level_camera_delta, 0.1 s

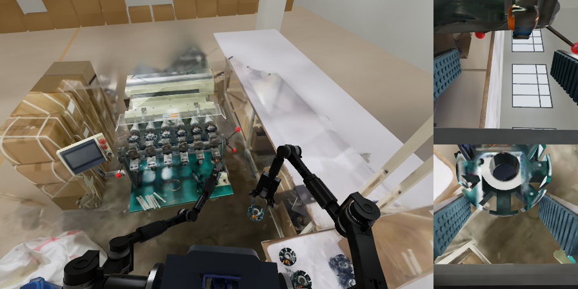R 232 1044 517, -23 91 -35, -84 0 54, 68. L 37 1086 799, 43 2 90, 2 -100 1, 83. Camera 1297, 1 73 68, 100 -1 0

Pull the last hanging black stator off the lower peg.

R500500500500500500459 L478487530502494499501
